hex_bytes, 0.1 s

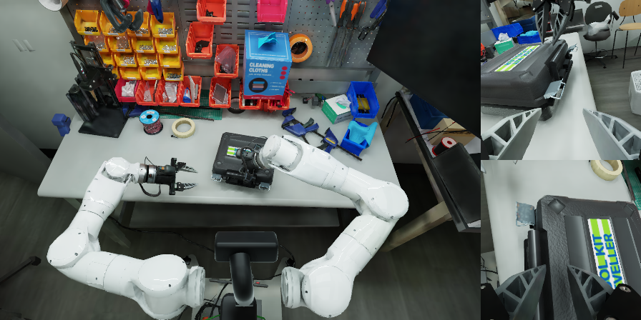R 30 919 581, -40 85 35, 29 -24 93, 23. L -163 959 551, 92 38 11, 4 19 -98, 45. Camera 1061, 2 83 56, 100 -2 0

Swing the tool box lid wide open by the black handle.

80D7CE8027EA7A37AD9FB7F17D77B48008008002BF
